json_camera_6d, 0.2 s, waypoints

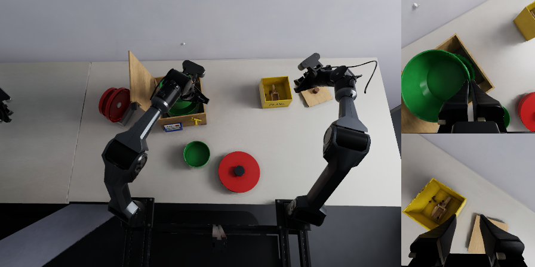R 413 -224 1003, -22 -20 95, 82 -57 7, 43. L -34 -150 924, 17 -6 98, 89 44 -12, 4. Camera 1031, -5 -30 -95
{"right": {"position": [0.413, -0.224, 1.003], "rotation": [-0.526, -0.797, -0.295, 0.820, -0.568, 0.071], "gripper": 0.043}, "left": {"position": [-0.034, -0.150, 0.924], "rotation": [0.429, -0.894, -0.126, 0.888, 0.443, -0.122], "gripper": 0.004}}

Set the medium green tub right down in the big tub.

{"right": {"position": [0.453, -0.214, 1.014], "rotation": [-0.449, -0.852, -0.269, 0.874, -0.481, 0.063], "gripper": 0.043}, "left": {"position": [-0.034, -0.150, 0.924], "rotation": [0.429, -0.895, -0.126, 0.888, 0.443, -0.122], "gripper": 0.000}}
